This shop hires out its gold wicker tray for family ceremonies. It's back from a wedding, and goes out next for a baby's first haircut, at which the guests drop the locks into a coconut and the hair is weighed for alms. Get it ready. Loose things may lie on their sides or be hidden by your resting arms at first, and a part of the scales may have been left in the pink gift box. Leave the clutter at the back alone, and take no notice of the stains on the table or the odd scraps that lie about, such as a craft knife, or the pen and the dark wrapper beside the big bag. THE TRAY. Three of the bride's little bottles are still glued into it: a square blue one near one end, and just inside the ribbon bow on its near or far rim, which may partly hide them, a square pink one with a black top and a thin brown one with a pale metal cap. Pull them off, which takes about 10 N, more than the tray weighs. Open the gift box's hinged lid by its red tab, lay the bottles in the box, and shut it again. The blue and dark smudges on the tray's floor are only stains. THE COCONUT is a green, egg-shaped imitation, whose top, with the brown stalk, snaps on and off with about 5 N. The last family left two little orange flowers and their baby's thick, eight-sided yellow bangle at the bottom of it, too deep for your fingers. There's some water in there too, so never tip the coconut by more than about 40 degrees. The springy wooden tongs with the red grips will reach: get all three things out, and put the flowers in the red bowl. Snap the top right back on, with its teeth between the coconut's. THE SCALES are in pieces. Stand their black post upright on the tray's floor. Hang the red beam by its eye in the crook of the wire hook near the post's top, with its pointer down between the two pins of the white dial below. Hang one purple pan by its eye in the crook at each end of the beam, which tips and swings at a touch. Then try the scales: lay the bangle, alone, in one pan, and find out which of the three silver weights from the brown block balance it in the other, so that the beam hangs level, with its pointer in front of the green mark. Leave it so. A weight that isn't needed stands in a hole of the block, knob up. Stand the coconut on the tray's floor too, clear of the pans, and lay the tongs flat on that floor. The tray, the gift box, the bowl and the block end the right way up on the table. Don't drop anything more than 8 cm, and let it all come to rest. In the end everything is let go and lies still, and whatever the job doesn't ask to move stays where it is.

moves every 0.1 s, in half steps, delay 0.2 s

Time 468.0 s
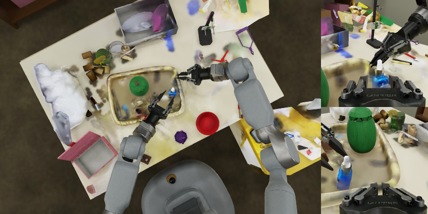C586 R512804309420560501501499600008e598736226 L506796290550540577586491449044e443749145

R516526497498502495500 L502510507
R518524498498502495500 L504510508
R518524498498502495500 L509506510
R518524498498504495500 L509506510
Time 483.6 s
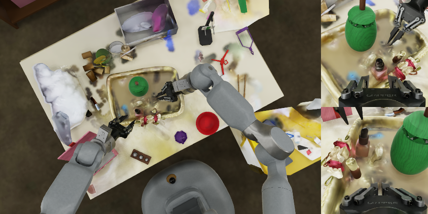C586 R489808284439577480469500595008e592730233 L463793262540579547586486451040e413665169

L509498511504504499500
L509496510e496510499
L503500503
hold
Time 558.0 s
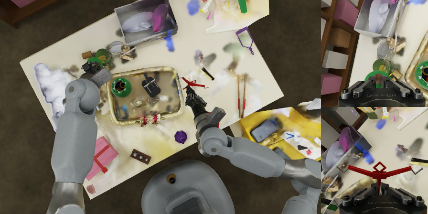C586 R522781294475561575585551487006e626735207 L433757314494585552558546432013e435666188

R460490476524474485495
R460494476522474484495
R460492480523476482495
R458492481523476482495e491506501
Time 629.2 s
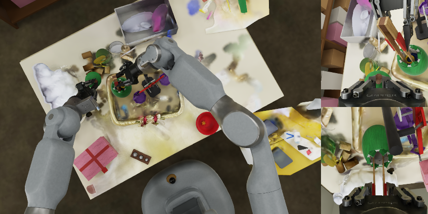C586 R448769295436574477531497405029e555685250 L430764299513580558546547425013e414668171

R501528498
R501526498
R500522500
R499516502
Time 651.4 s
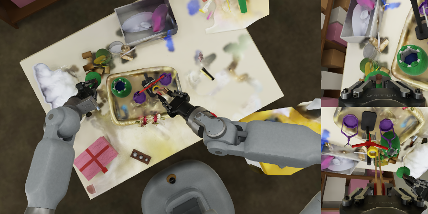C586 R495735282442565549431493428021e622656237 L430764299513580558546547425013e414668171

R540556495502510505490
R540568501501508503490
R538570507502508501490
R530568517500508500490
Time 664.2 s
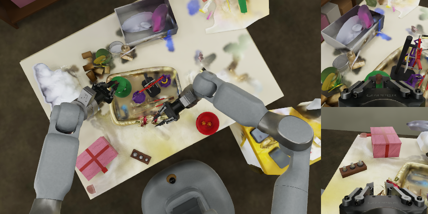C586 R487791253433554449439499579022e599708244 L451767297540576551580499440013e417675174

R485512451498488499500
R483516456500490500500e483522494
R475520449500488500500e475528494
R466520438497486501500
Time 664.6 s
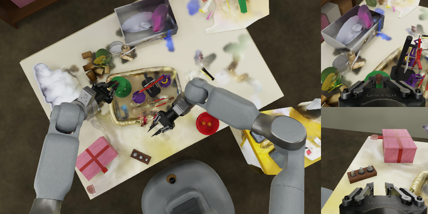C586 R483794242438554443432499573022e595711244 L451767297540576551580499440013e417675174

R476512460498490499500
R482512473501492498500
R483516475501494498500
R479514474500494500500
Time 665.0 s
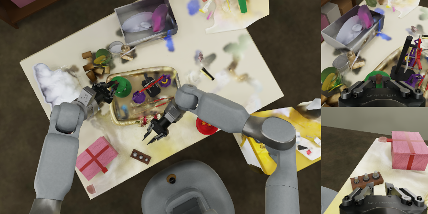C586 R477797233443553438426500567022e590715243 L451767297540576551580499440013e417675174

R486514480500494500500
R489512483
R492510487
R496510488501496498500
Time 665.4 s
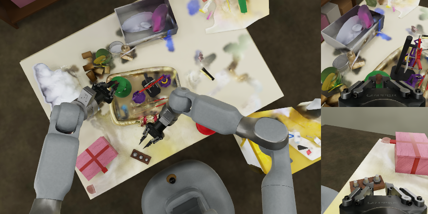C586 R473799228445553435424499565022e585716243 L451767297540576551580499440013e417675174

R496508488
R495508490
R496508492500498500500e494512494
R497508490
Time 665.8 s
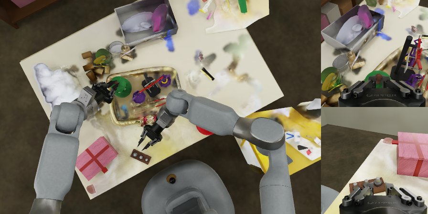C586 R471800226446553434423499563022e583717243 L451767297540576551580499440013e417675174

R496502494
hold
hold
hold
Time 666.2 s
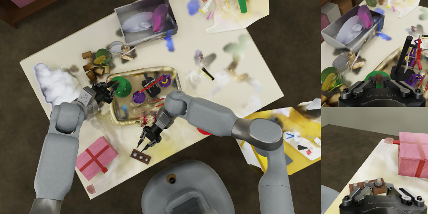C586 R471800225447553434422500563022e583719242 L451767297539576551580499440013e417675174

R492512491
R487520483
R486520478
R493516485
R495514490
R495514490
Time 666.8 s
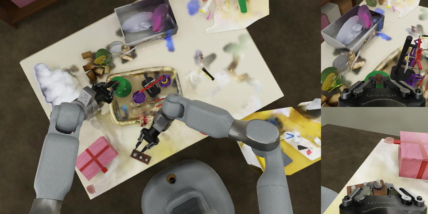C586 R468803222446553434422499563022e581720241 L451767297539576551580499440013e417675174

R495512490
R497510490
R497510490
R497512490
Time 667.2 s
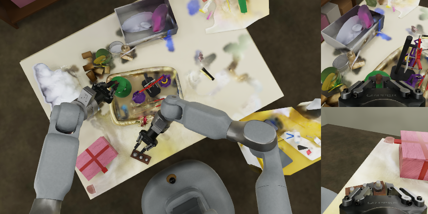C586 R467805220446553434422499563022e579721241 L451767297539576551580499440013e417675174

R497510490
R499508496501498498478
R503504499501498498478
R502502501501500498488
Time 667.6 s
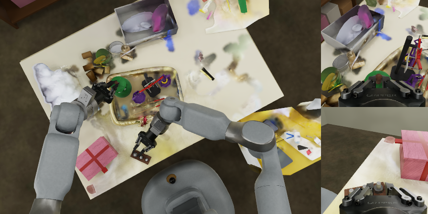C586 R466806219447553434422499562013e578722240 L451767297539576551580499440013e417675174

R502502501501500498492
R502502501500500500492
R504502501500500500492
R504502501
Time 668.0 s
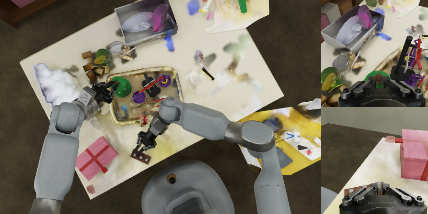C586 R466806219447553434422500562009e580721241 L451767297539576551580499440013e417675174

R503502499
hold
hold
R502504501
R502504501
R503502499
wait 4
R502476505500502500492
R503450510500504500492
R502448532500520500492
R500460551501534503492
R509474554499536502492
R507472547499536502492
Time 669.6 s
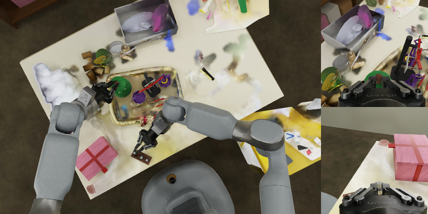C586 R467799225438554443432500573009e588718241 L451767297539576551580499440013e417675174

R503472546499536502492e568502479
R507470542499536502492e563506475
R504472544499536502492
R503472541499536502492
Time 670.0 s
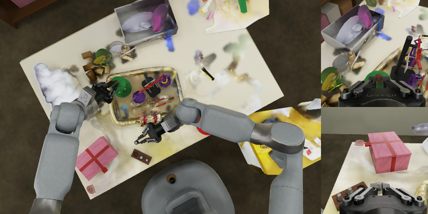C586 R468795236425554462455500589009e601717239 L451767297539576551580499440013e417675174

R501476540499536502492
R504478537499536502492
R504478539500536500492
R502478537500536500492
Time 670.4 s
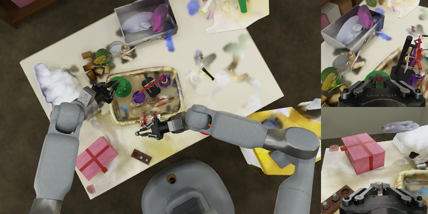C586 R469791245418554481478500597009e610717235 L451767297539576551580499440013e417675174

R500478536501536503492e526520473
R503482535499534502492e520524471
R502484537499536502492
R503484541501536503492
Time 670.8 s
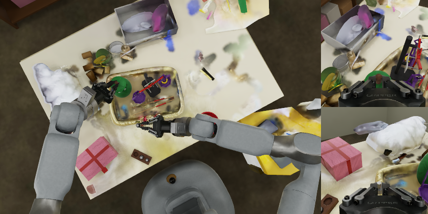C586 R471788254416554507508500600009e616720230 L451767297539576551580499440013e417675174

R503488535499536502492
R502492537499536502492
R499492534499534504492
R502494537499536502492
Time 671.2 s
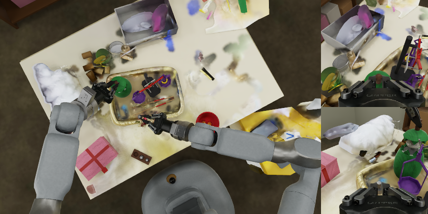C586 R472787264422554531536499593009e617725226 L451767297539576551580499440013e417675174

R502496537499534502492
R499498529499528502492e475538479
R500500525499522502492e479534482
R499500521499518502492
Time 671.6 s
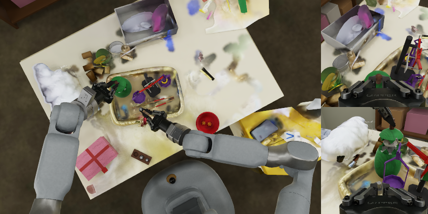C586 R474787271430554548556499583009e614730223 L451767297539576551580499440013e417675174

R502502520499516502492
R501500515499512502492
R501500515500510500492
R501500515500510500492
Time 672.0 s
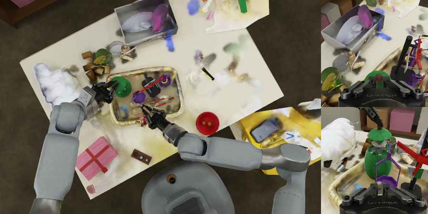C586 R474787275437553556566499575009e610735220 L451767297539576551580499440013e417675174

R500500513499510502492
R502502513499510502492
R499500510499506502492
R498498506
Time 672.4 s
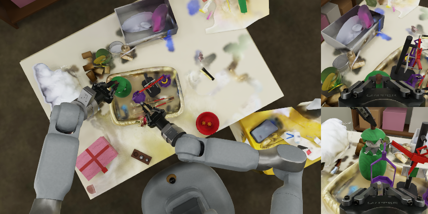C586 R475788277441553561571499570009e608737219 L451767297539576551580499440013e417675174

R499496504
R499496504
R499498504
R499498504
R499496504
R499496504
R499496504
R499496504
R499496504
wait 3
L500500500500496500490
L498500499500492500490
L503502497500492500490
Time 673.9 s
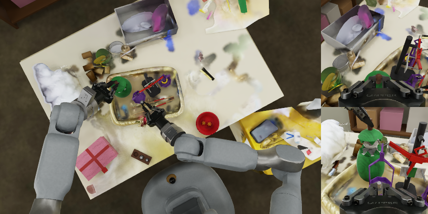C586 R475787278441553561572500569009e608738219 L451767297538576552580500441013e417674174

L505502498
L507506498501498498490
L502512501
L503516499
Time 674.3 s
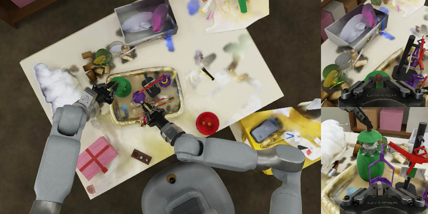C586 R475787278441553561572500569009e608738219 L451768297536576553583500444013e416675173

L502508501
hold
hold
L504500501
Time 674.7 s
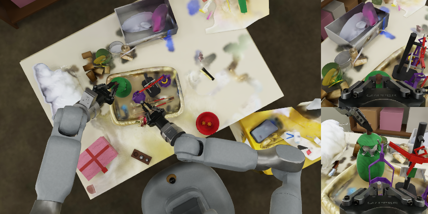C586 R475787278441553561572500569009e608738219 L451770297536576554583500444013e416676173

hold
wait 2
L503510499
L503516499
L503514499
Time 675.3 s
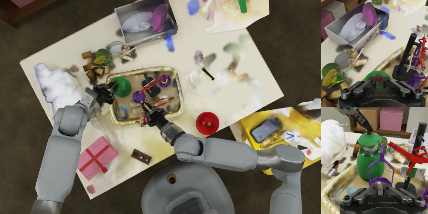C586 R475787278441553561572500569009e608738219 L451770297536576554583500444013e416676173

L500512500
L500514500
L500518500
L500512500
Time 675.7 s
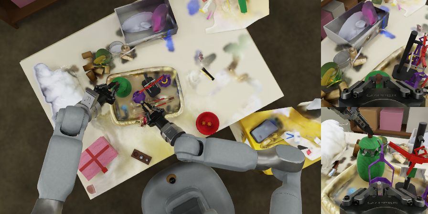C586 R475787278441553561572500569009e608738219 L451773297537576554583500444013e416678174

L499512497
L499516497
L499514497
L501506498
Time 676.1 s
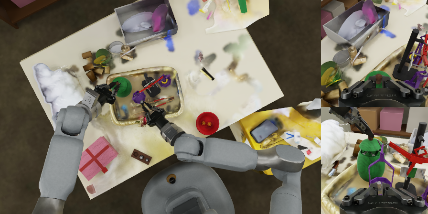C586 R475787278441553561572500569009e608738219 L451775297537576554583500444013e417679174

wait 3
L501504498
L501508498
L501506498
L501506498
L501506498
L499506497
L499506496
L499506496
L499506497
L499506496
L499506496
L499506496
R491506514 L499506496497500501522
R480512529 L499506496497500501522
R477514537 L499504497497500501519
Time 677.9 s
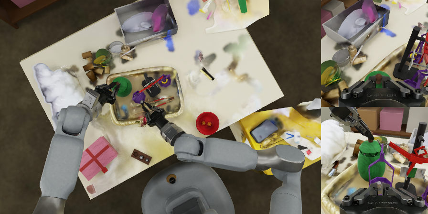C586 R474788278441553561572500570009e607738219 L451775298536576554583500444014e417679174

R479514537 L498502499500500500506
R485520526 L487478483
R492524516 L476456466
R497520503 L478466478
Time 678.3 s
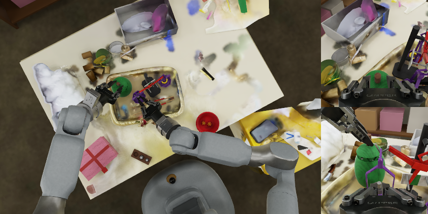C586 R469790286441553561572500569009e602739221 L451775296537576553583499444034e416678173

R500514500 L489468475499500502536
R500514500 L486458461497502501536
R500518500 L473444461500500500525
R503518499 L473448461500500500508
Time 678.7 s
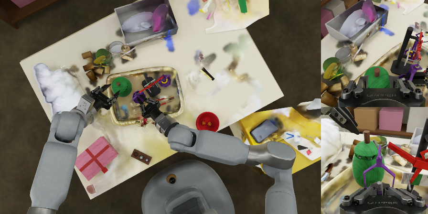C586 R469793287441553561572500569009e600739221 L447766290536577553583500444062e411672166

R503518497 L481450457
R503516497 L479450463
R503514497 L486468472
R501516496 L494490485
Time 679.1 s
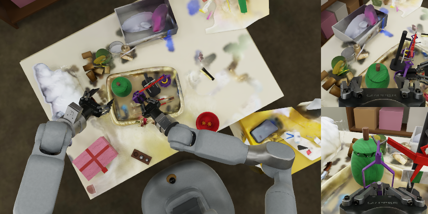C586 R469795287441553561572500569009e600740221 L441754283536576554583500444069e406666159

R503522497 L500502494e506482502
R504518495501500498514 L499502497e505484504
R504512495501500498512
R501506496501500498510
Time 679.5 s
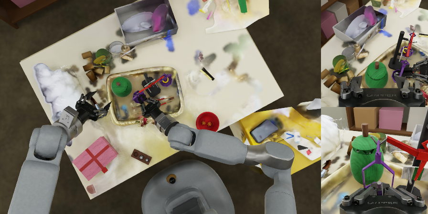C586 R469798287441553562572500569010e600740221 L441753281536577553583500444069e405663156

R501506496
R501506496
R501506496
R501506496
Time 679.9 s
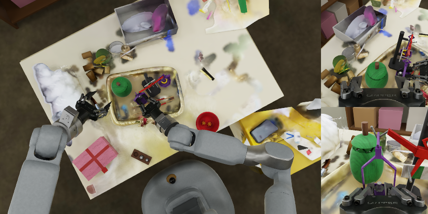C586 R469798287441552562572500569020e599740221 L441753281536577553583500444069e405662157

R501504498
hold
R509492492
R513484486
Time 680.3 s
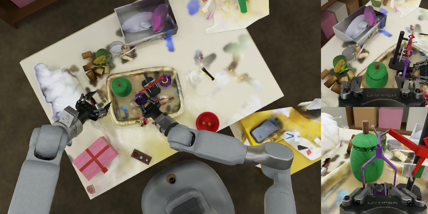C586 R469798287442553562572499569020e600740221 L441753281536577553583500444069e405662157

R514480484
R507486492
R506488494 Le505484504
R508490494 Le507482504
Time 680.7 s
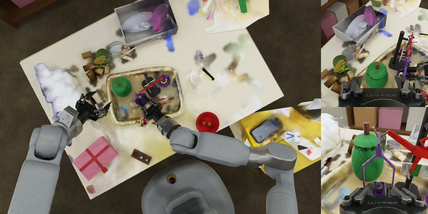C586 R471796284442553562572499569020e602740220 L441753281536577553583500444069e405661157

R508488494e512504489
R506488494e510504491
R506488494
R506490494
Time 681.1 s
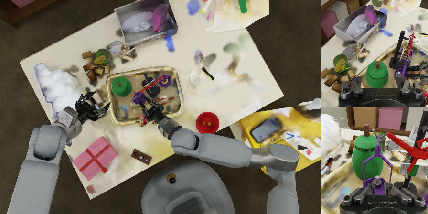C586 R473794283442553562572499569020e604740219 L440753281536577553583500444069e406660157

R508492496
R503494499 Le505488504
R502496501 Le505488504
hold
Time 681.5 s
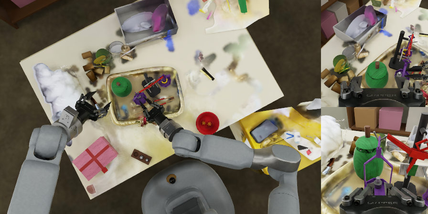C586 R474793282442553562572499569020e605740219 L441753281536576553583500444069e406659157

hold
hold
hold
hold
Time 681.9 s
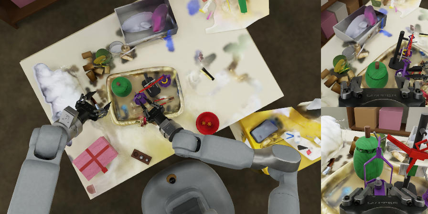C586 R474793282442553562572499569020e605740219 L440753281536577553583500444069e406658158

hold
hold
hold
hold
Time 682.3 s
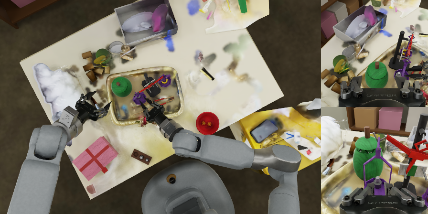C586 R474792282442553562572499569020e605739219 L440753281536577553583500444069e406658158

hold
hold
hold
hold
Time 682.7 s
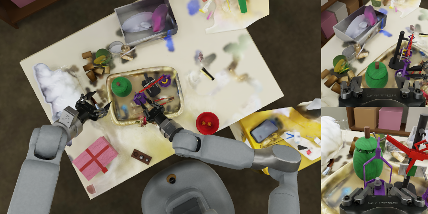C586 R474792282442553562572499569020e607739219 L440753281536577553583500444069e406658158

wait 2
R505496472499490502500
R509492442499480502500
R512494441500480500500
R509496436500480500500
R511496430500478500500
R512500428500478500500
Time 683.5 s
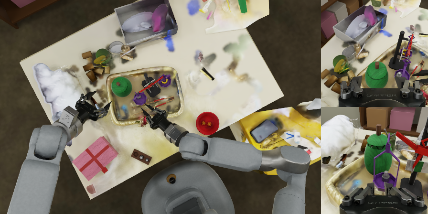C586 R476791271433552553562500578020e614735218 L440753281536577553583500444069e406658158

R513504431500480500500e536488483
R514508427500480500500e535492478
R515508431500482500500
R514508433500482500500
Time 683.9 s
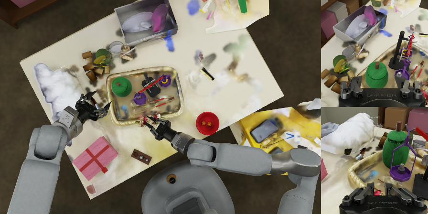C586 R478791257426553542550500587020e621732216 L440753281536577553583500444069e406658158

R514514427498480499500
R515516431498482499500
R514516433500484500500
R514518429500484500500e522498480
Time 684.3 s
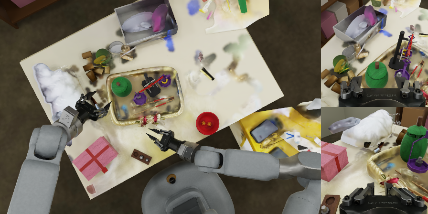C586 R481793244421553533538500592020e627729214 L440753281536577553583500444069e406658158

R516520429498484499500e520500479
R514518433498486499500
R513518437500486500500
R512520434500486500500
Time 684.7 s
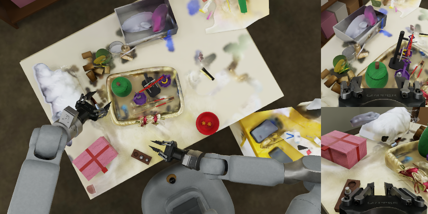C586 R484796232419553525529500596020e630728211 L440753281536577553583500444069e406658158

R510516459498492499500
R507512467498494499500
R505510468500494500500
R506512464500494500500
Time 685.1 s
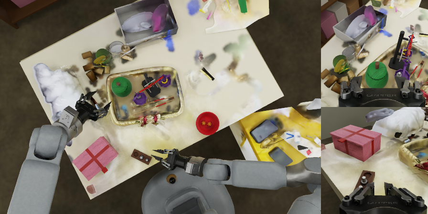C586 R486799222417553518521499598020e632727210 L440753281536577553583500444069e406658158

R504508470500494500500
R504508476
R503506480498496499500
R504506482
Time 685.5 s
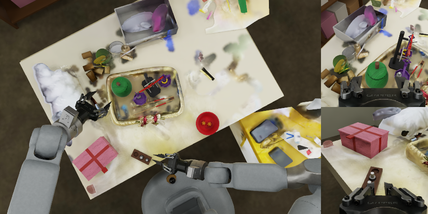C586 R487801216416553516518499598020e633727209 L440753281536577553583500444069e406658158

R503504484500496500500e504504489
R503506484e504506489
R500504487
R499502489
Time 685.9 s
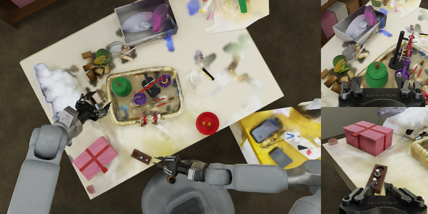C586 R488802214416553514516500599020e633727208 L440753281536577553583500444069e406658158

R498500493
R498500495
R499500496
R499500496
